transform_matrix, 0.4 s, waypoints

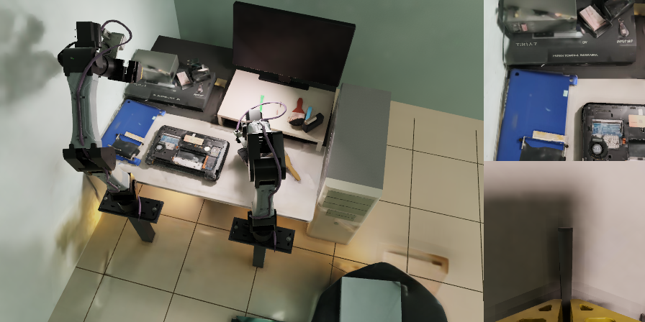R 258 -141 13, 7 7 -99, 67 -74 -1, 4. L 276 275 375, 62 -2 -78, 0 -100 2, 94. Camera -473 -274 1284, 49 12 -86, 23 -97 0
right matrix: 0.735 0.674 0.068 0.258 0.670 -0.738 0.075 -0.141 0.101 -0.009 -0.995 0.013; gripper: 0.004
left matrix: 0.782 -0.004 0.624 0.276 0.008 -1.000 -0.017 0.275 0.624 0.018 -0.781 0.375; gripper: 0.094

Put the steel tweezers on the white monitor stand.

right matrix: 0.735 0.674 0.072 0.260 0.670 -0.738 0.078 -0.140 0.105 -0.009 -0.994 0.047; gripper: 0.000
left matrix: 0.783 -0.003 0.622 0.275 0.009 -1.000 -0.017 0.275 0.622 0.019 -0.783 0.375
